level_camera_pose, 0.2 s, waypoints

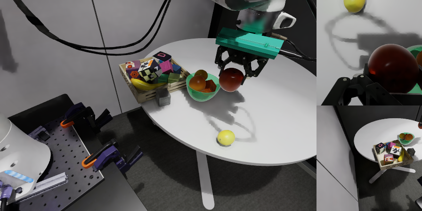R 250 317 436, 1 100 4, -81 -1 59, 72. Camera 504, 0 72 70, 100 0 0
R563579359501600504419499559072

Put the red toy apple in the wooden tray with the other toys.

R543574373500600499416500554032
